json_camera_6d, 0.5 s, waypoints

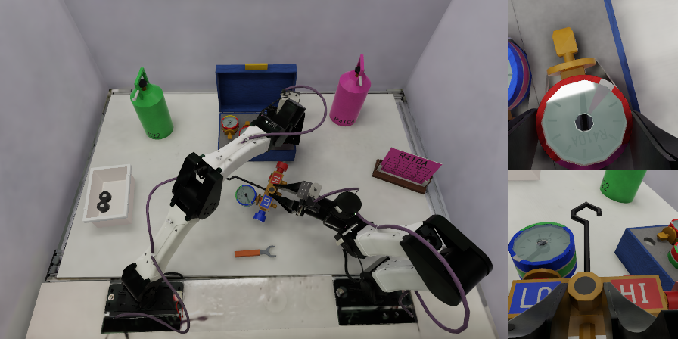R 58 59 877, -91 -39 13, 41 -89 19, 22. L 98 -123 1077, 18 -29 94, 97 21 -12, 58. Camera 939, 0 -52 -85
{"right": {"position": [0.058, 0.059, 0.877], "rotation": [-0.048, -0.225, -0.973, 0.406, -0.895, 0.187], "gripper": 0.022}, "left": {"position": [0.098, -0.123, 1.077], "rotation": [0.162, -0.934, -0.320, 0.970, 0.211, -0.125], "gripper": 0.058}}

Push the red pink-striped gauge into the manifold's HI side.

{"right": {"position": [0.058, 0.058, 0.877], "rotation": [-0.047, -0.224, -0.973, 0.406, -0.894, 0.186], "gripper": 0.000}, "left": {"position": [0.085, -0.135, 1.011], "rotation": [0.323, -0.906, -0.274, 0.921, 0.368, -0.130], "gripper": 0.017}}
